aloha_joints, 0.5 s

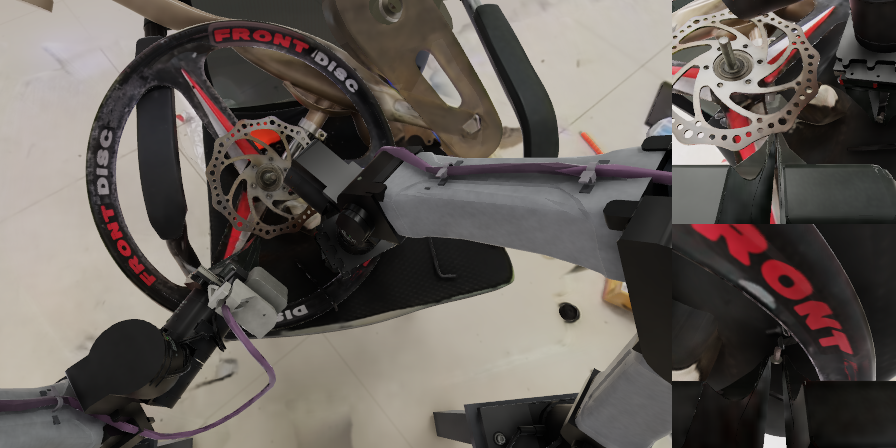R joints 45 112 68 -38 9 110, 265 -36 477, 21 -2 -98, -89 -41 -18, 9. L joints -57 94 8 82 -21 29, 250 67 584, 81 -59 -5, -53 -68 -51, 1. Camera 57 3 1044, 42 -8 -90, -9 -99 5
[-0.993, 1.638, 0.146, 1.439, -0.369, 0.511, 0.02, 0.788, 1.952, 1.180, -0.661, 0.157, 1.922, 0.10]

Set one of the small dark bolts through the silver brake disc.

[-0.993, 1.638, 0.146, 1.439, -0.369, 0.511, 0.02, 0.788, 1.952, 1.180, -0.661, 0.157, 1.922, 0.19]
